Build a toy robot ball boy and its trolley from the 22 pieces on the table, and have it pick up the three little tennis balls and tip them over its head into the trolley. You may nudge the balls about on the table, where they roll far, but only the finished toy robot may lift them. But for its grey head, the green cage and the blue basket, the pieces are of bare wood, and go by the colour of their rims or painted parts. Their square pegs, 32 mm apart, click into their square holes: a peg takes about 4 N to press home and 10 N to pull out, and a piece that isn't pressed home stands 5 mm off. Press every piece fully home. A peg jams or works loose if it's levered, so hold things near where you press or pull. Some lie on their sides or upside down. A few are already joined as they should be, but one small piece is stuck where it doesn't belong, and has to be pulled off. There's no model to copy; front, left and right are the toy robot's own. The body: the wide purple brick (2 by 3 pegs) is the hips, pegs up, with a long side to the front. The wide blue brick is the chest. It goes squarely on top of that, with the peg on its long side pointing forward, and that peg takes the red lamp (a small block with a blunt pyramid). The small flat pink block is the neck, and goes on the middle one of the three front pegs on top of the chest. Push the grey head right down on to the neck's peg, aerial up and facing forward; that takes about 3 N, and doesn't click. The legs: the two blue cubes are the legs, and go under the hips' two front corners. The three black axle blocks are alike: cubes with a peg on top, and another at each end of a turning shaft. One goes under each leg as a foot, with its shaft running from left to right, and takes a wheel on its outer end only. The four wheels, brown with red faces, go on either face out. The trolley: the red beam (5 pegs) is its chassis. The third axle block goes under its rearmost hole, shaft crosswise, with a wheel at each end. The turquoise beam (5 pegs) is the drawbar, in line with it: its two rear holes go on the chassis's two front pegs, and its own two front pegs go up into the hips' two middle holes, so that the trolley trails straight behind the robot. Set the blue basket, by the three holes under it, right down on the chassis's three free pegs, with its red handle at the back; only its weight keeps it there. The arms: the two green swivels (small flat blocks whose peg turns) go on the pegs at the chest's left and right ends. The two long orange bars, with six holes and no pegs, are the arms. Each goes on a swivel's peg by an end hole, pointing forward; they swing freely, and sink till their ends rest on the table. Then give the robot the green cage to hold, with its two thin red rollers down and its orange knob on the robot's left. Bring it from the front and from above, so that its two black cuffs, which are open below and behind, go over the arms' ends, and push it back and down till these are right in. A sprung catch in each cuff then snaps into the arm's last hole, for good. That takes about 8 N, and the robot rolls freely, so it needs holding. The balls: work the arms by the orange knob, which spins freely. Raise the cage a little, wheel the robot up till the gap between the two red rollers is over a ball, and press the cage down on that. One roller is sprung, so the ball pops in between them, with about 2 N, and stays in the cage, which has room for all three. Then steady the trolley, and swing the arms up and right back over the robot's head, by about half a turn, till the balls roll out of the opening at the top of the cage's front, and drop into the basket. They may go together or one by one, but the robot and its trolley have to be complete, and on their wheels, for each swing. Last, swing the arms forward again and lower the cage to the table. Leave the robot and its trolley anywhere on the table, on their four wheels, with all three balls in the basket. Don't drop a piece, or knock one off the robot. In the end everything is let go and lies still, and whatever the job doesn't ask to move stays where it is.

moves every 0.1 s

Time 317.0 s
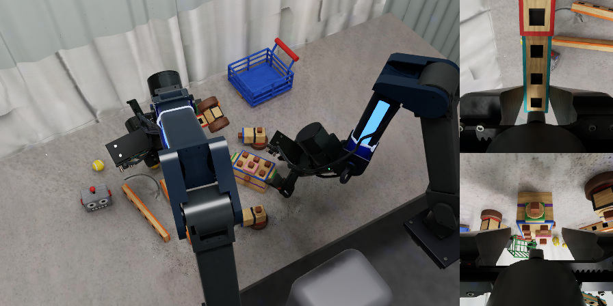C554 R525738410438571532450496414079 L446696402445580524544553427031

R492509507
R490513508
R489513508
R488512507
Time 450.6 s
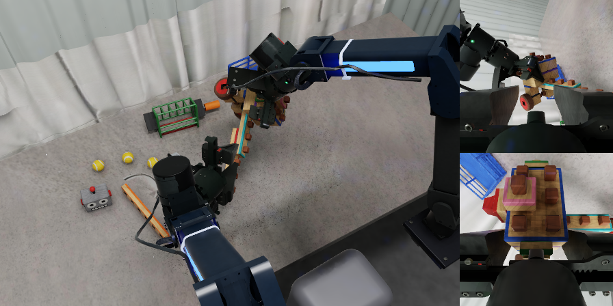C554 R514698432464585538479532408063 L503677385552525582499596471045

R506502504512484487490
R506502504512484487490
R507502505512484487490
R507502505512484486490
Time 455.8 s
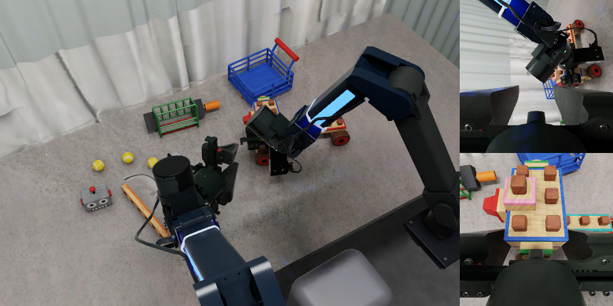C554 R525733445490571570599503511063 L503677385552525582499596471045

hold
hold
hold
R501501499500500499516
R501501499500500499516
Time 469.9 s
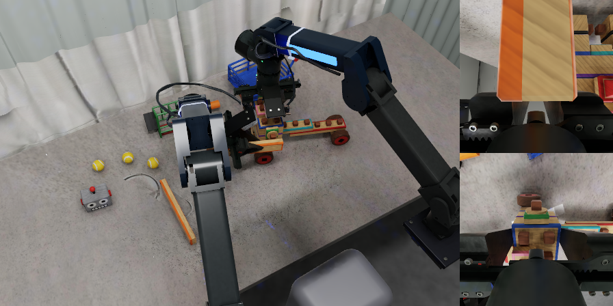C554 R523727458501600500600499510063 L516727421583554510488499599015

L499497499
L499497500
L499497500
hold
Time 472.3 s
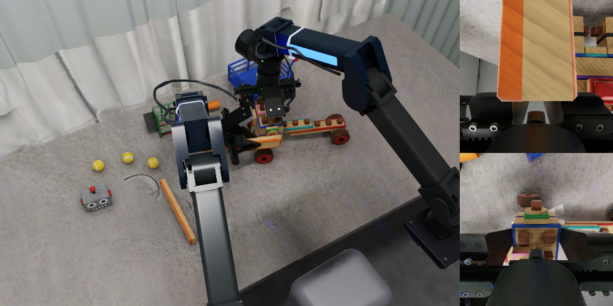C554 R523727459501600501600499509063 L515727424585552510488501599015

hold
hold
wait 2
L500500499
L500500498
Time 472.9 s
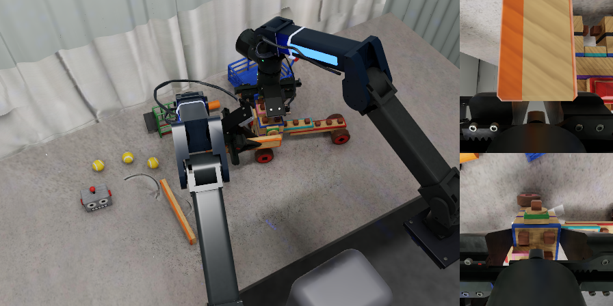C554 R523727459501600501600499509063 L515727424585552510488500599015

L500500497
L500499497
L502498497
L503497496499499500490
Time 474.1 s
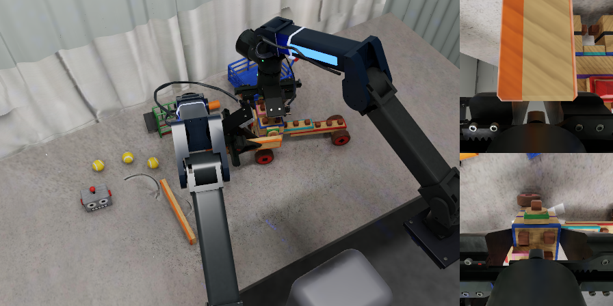C554 R523727458501600500600499509063 L516727423584552511487499599015

hold
hold
hold
hold
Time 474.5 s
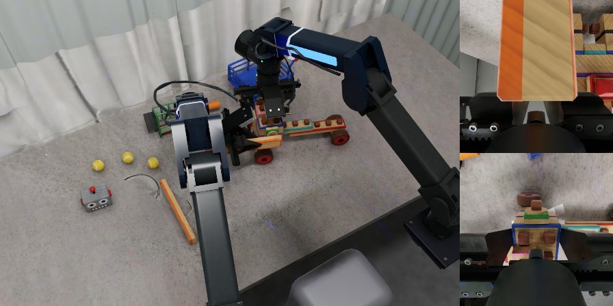C554 R523727458501600500600499510063 L516727423584552511487499599015

hold
L499500500
L498500501
L498501501
L499502502
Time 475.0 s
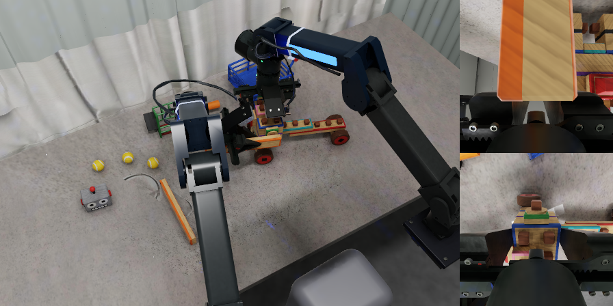C554 R523727458501600501600499510063 L515726423584552511487500599015

L499502503
L499502504
L499502503
L499502503
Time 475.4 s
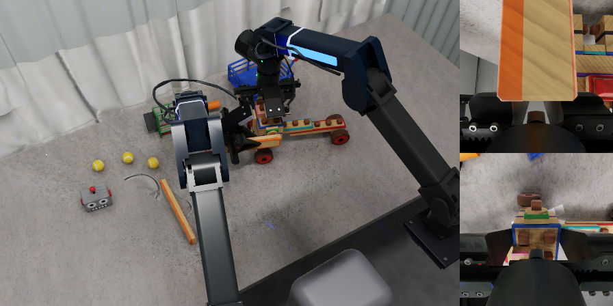C554 R523727458501600501600499510063 L515726424585552510487501599015

L500502503
L500502502
L500501501
L500501501
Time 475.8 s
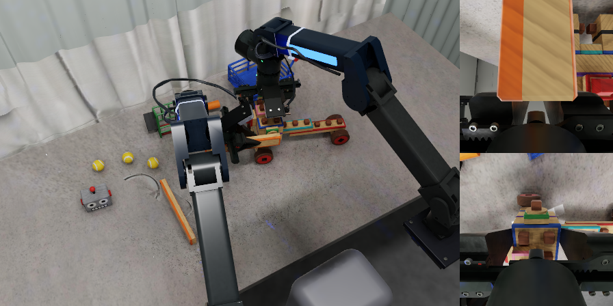C554 R523727458501600500600499510063 L515726424584552511487500599015

hold
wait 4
R501501493497500499490 L498500504503500501490
R502502487494499498490 L497498508506499501490
R504502481492499497490 L496497511506500501490
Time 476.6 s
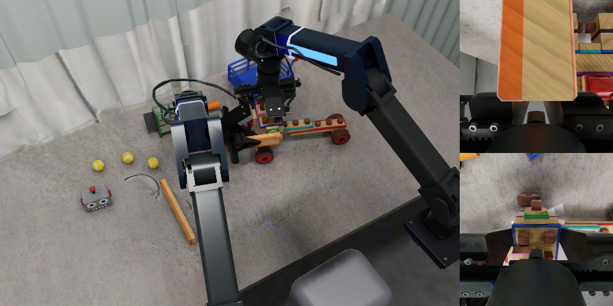C554 R523726458501600500600499509063 L515726425585551512487498599015

R505503476490499497490 L494498513506501502490
R506504473489499496490 L493497513505501502490
R505503473489499497490 L494497511505500502490
R505502471488498497490 L493496513506499502490
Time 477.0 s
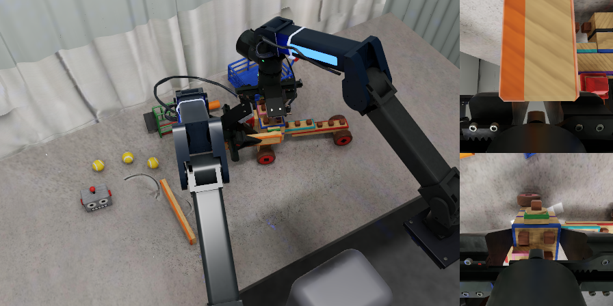C554 R524727458502600499600498508063 L516726426585551510489499599015

R505502468486498497490 L492495515507497502490
R505502465485498496490 L491494517508496503490
R505502462484498496490 L490494519509496503490
R505503460483498496490 L489495518510496504490
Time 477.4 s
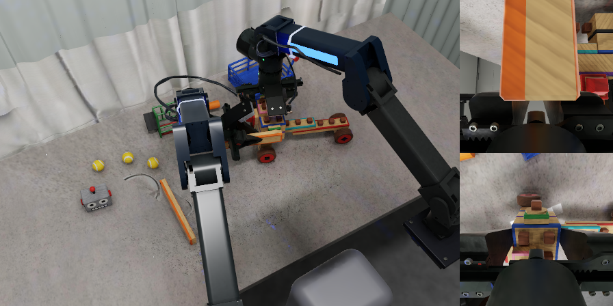C554 R525726459503600500600497509063 L516726427586550511488499599015

R506504458482498496490 L488495517511495505490
R505504458482498496490 L488495517511496505490
R505504459483498497490 L487495518510499505490
R505504459483498497490 L487495518510499505490
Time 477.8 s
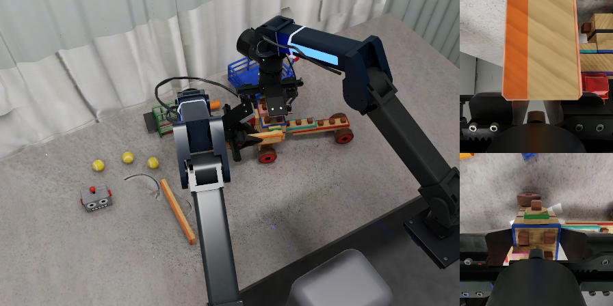C554 R525726458503600500600497509063 L516726426585551511488498599015

R504504459482498496490 L487494518511498504490
R504503460483498497490 L487494519511498504490
R504503459483498497490 L487494518511498504490
R504504459483498497490 L487494518510498504490
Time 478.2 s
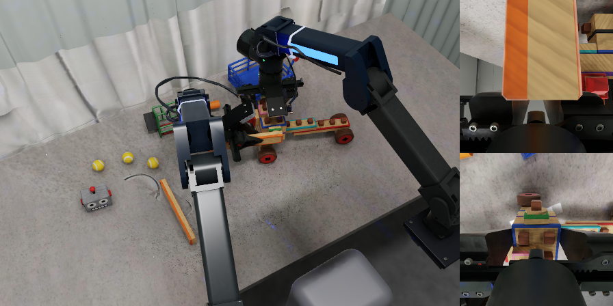C554 R525727458503600500600497508063 L516726426585551511488498599015

R504503460483498497490 L487493518510497503490
R504503460483498497490 L487493518510497503490
R504503460483497497490 L487493518510497503490
R504503459482497497490 L487493518510497503490
R504503460482497497490 L487493518510497503490
R504503459483498497490 L487494518510497503490
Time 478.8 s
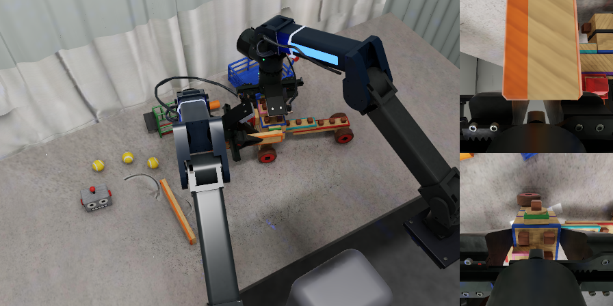C554 R525726459503600500600497508063 L516726427586550511488498599015

R504504459482498497490 L487495518510498504490
R504504459482498497490 L487494518510498504490
R504504459482498497490 L487494517510497504490
R503505463484498497490 L490496514508498503490
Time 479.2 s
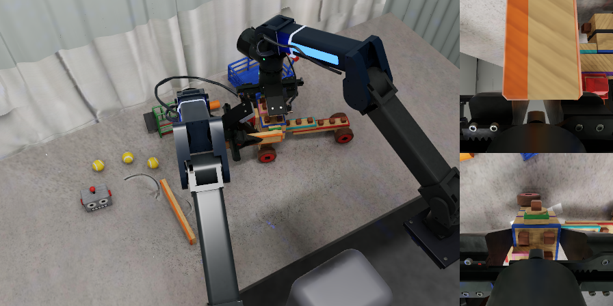C554 R525726459503600500600497508063 L516726427586550511488497599015

R502504469487498498490 L491497511507498503490
R500504475489498499490 L493497509505499503490
R499504480492498499490 L494498507504499502490
R498503486494499500490 L496498505503499502490
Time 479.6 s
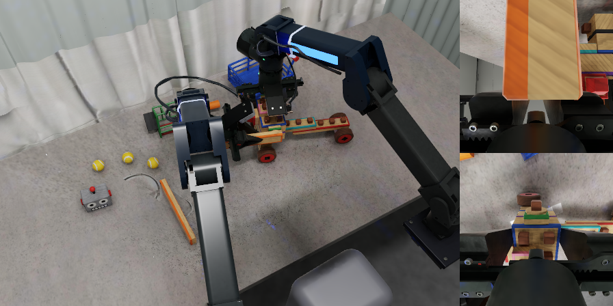C554 R525726459503600500600497508063 L516726427586551511488497599015

R498503491496499501490 L498499502501499501490
R498503490496499500490 L497499502
R497503495498499501490 L498499501500500501490
R497502499500499501490 L499499500
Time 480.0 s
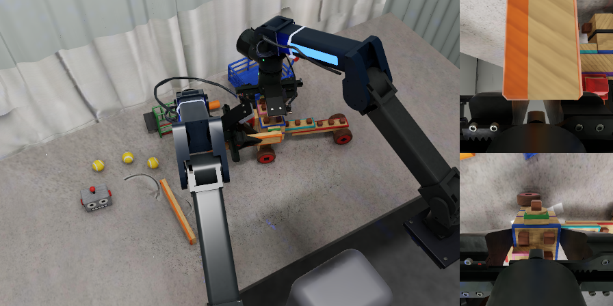C554 R524727458502600500600498508063 L516726426585551511488498599015

R497502502 L500499498499500500490
R497501502501499501490 L500499498
R498501500 L501501499500500494490
R498501500 L501503499501500488490
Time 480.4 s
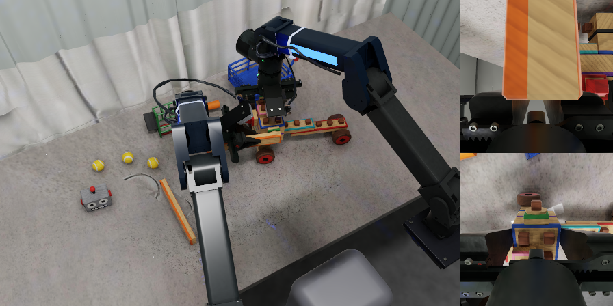C554 R524727458501600500600499509063 L516727426587547512488498599015

R498500500 L502503499502500483490
R498500500 L501503499502500483490
R498500500 L501501499501500490490
L501499499500500496490
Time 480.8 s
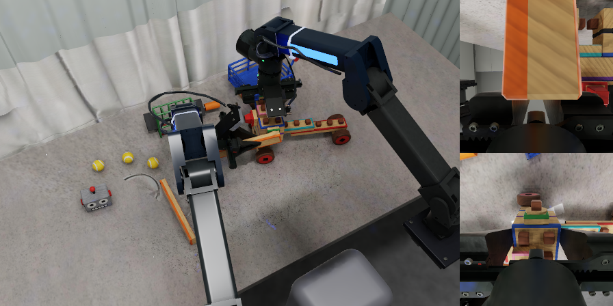C554 R524727458501600500600499509063 L516729426594532513487497599015

L501498499
L501498499
L501498499
L501498499
L501498499
L501498500
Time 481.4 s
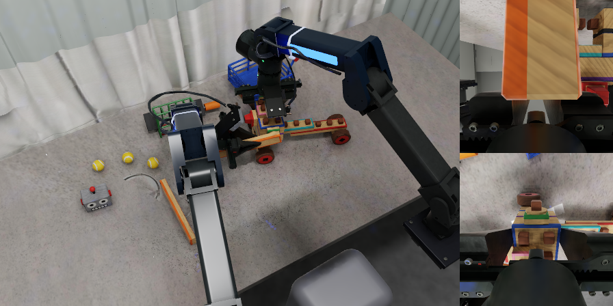C554 R524727458501600500600499510063 L516729426594532513487497599015

L501498500
L501498500
L501498500
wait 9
R500500501500501500516 L501499500500500499516
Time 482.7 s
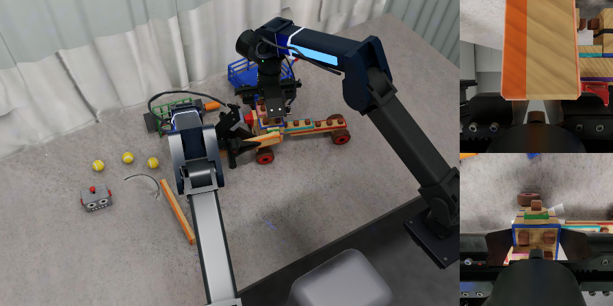C554 R523727458501600500600499510064 L516729426594532513487498599017

R500500501500501500516 L501499500500500499515
R499500500500500500513 L500501500500500500512
R501504497 L497509499499501505500
R503504498 L497509499499501505500
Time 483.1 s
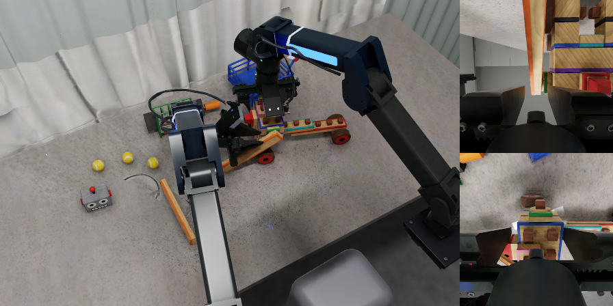C554 R522726458500600502599500510078 L517727427595529513487498599029

R503503498 L497508498499500504500
R502502499 L498507498
R501500499 L489500499
R500498499 L479493499501500501500
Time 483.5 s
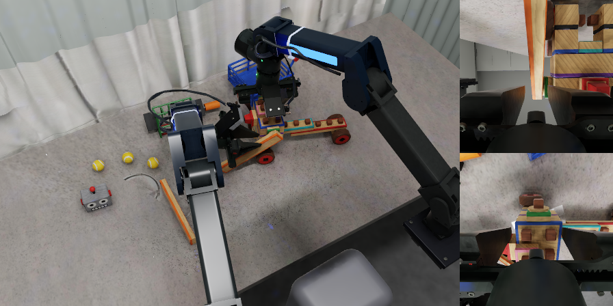C554 R523726458501600501599499510078 L515727427594532513488497599029

R500497500 L476498493502502503500
R500497500 L479504488502503506500
R500498499 L486509486505506510500
R500498499 L488510487508508513500
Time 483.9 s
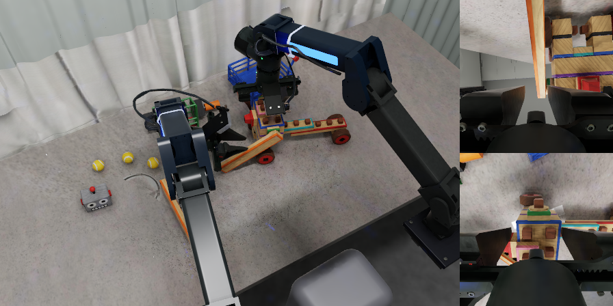C554 R523724458501600501599499510078 L507729423591539510492491599029

R500497499 L487511485509510515500
R500497499 L486512485509510516500
R500496499 L485514483509511516500
R500496499 L484514484510512516500
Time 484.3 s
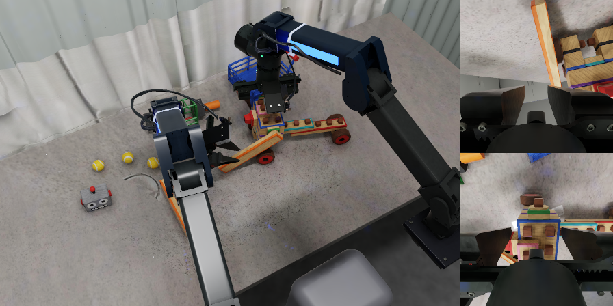C554 R523723458501600501599499510078 L501734417583556504508481598029

R500497499 L483513484509512516500
R500497499 L483512484509513516500
R500497499 L482511483508513516500
R500496499 L481511482508514515500
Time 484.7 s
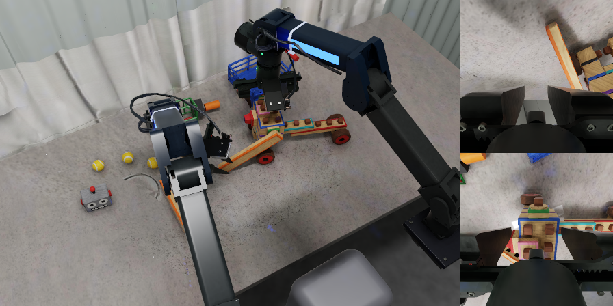C554 R523721459501600501599499510078 L494738411570571498529475592029

R500496499 L479510482507514515500
R500497499 L478509482506515515500
R500497498 L478507481505516515500
R500497498 L478507480505516514500
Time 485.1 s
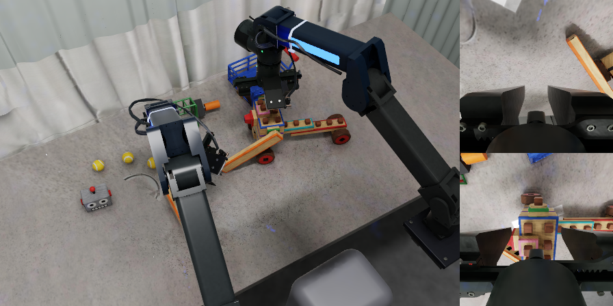C554 R523719458501600501599499510078 L486741405554583492550476583029

R500496499 L477506479504516514500
R499495499 L476505479504516514500
R500496498 L476504479503517514500
R500497498 L476503479502517514500
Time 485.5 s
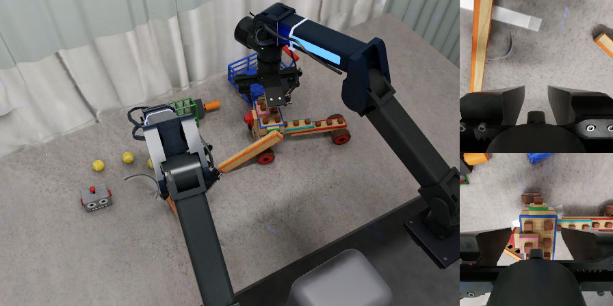C554 R523717459501600501599499510078 L477742398537592486570483570029

R500496498 L475502478501517514500
R500496499 L476501479501517513500
R500498499 L483500486500512509500
R500498498 L486501487499510507500
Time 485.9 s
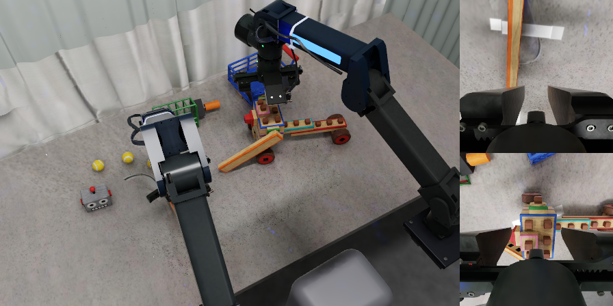C554 R523716459501600501599499510078 L470742392521596482583493556029

R500499498 L488502486499509506500
R499498499 L487502486499509506500
R499498499 L490501491500506505500
L494502493499504504500
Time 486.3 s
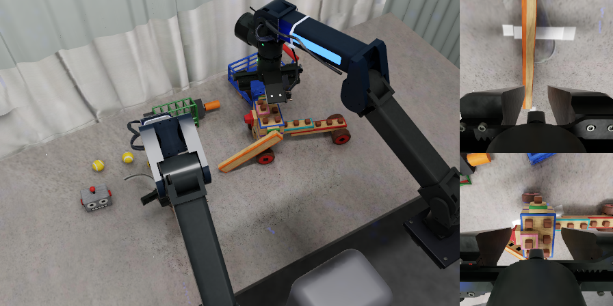C554 R523715459501600501599499510078 L466743388513597480587498549029

R500500498 L496504494499503503500
R500499498 L497506493499503502500
R500498498 L497506493499503502500
R499498499 L497506493499503502500
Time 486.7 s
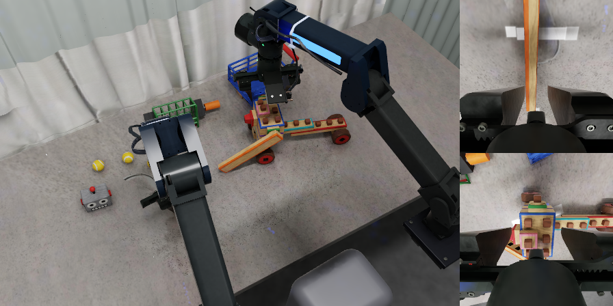C554 R523714458501600501599499510078 L466745387511597479589500546029

R499498499 L497505493499503502500
L497503495
R500501498 L498501497
L499500497
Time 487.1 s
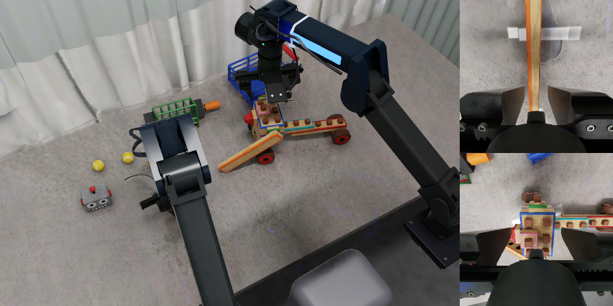C554 R523714458501600501599499510078 L465746386510597479590500545029

L499500497
L499500497
L499500497
L499500498
hold
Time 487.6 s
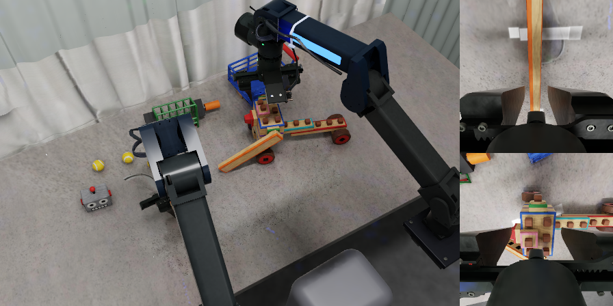C554 R523714458501600501599499510078 L465746386509597479590501544029

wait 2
L502506497
L503512496
L502511498
L501510500
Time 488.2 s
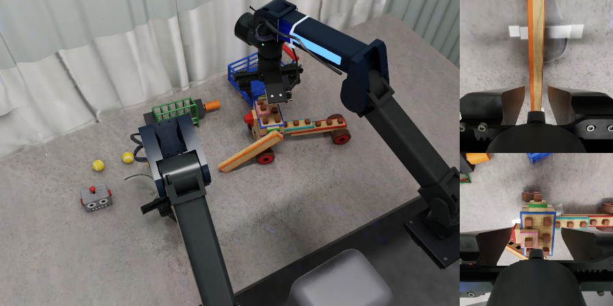C554 R523714458501600501599499510078 L466748384509597478590501544029

L501509500
L502510499
L502510499
L501507500
